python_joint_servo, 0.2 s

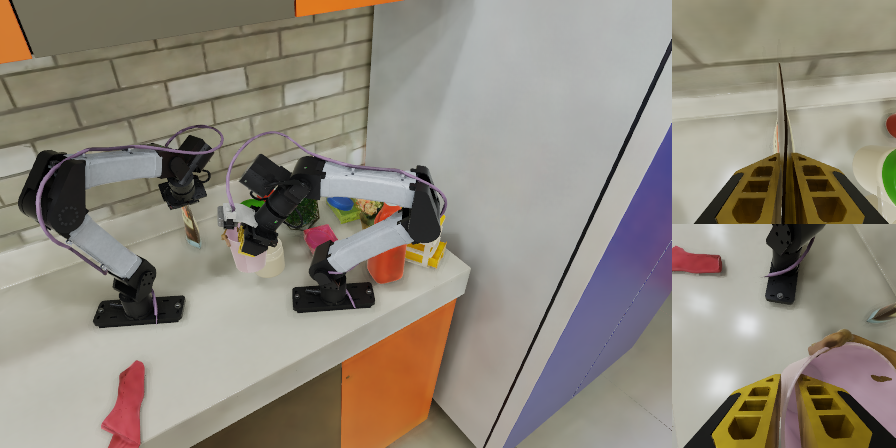R joints 75 38 41 -54 -11 -22, 23 -28 171, -2 63 -78, 98 15 10, 11. L joints -35 68 47 -44 -30 -51, 264 143 142, 59 20 -78, 37 -93 4, 7. Camera -742 -157 848, 77 -8 -63, -10 -99 1
right.servo_j([1.310, 0.666, 0.708, -0.948, -0.185, -0.388])
right.gripper.move(0.011)
left.servo_j([-0.617, 1.189, 0.826, -0.766, -0.527, -0.892])
left.gripper.move(0.007)

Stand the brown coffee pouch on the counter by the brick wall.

right.servo_j([1.341, 0.779, 0.576, -0.677, -0.425, -0.686])
right.gripper.move(0.000)
left.gripper.move(0.000)
